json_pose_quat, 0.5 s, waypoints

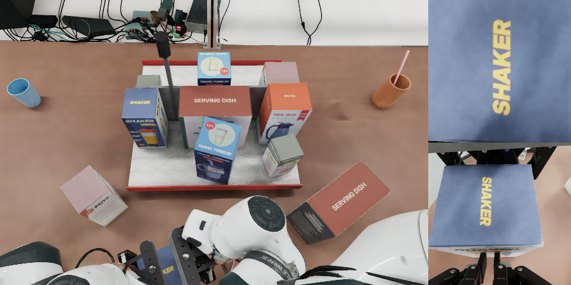R 49 66 157, -20 45 -87, 92 40 0, 15. L 13 183 135, 8 -10 -99, -91 -40 -3, 52. Camera 23 10 926, 44 -1 -90, 0 -100 2
{"right": {"position": [0.049, 0.066, 0.157], "rotation": [0.214, -0.530, -0.809, -0.138], "gripper": 0.015}, "left": {"position": [0.013, 0.183, 0.135], "rotation": [0.022, 0.836, -0.546, 0.060], "gripper": 0.052}}

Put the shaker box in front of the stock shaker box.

{"right": {"position": [0.038, 0.082, 0.184], "rotation": [0.230, -0.523, -0.807, -0.147], "gripper": 0.014}, "left": {"position": [0.014, 0.162, 0.160], "rotation": [0.042, 0.835, -0.545, 0.063]}}
